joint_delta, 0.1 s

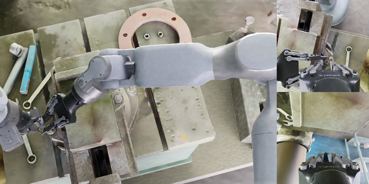R joints -152 -76 100 88 -105 14 32, 397 236 202, -19 77 -61, -97 -24 0, 22. L joints 93 73 -25 -114 -6 -38 9, 396 242 209, 4 -17 -99, -24 96 -17, 21. Camera 97 35 1199, 32 -8 -94, -25 -97 0

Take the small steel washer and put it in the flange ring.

R500500500499500500501493 L500500500500500500500497
